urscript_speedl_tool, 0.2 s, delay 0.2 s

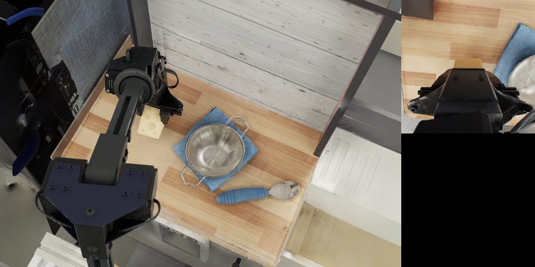R -74 790 383, 0 100 -1, 94 0 -34, 35. Camera 853, 0 92 40, 100 0 0

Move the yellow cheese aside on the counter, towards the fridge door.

speedl(in_tool([-0.124, 0.051, 0.069, -0.01, -0.02, 0.66]), a=5)
rq_move(144)
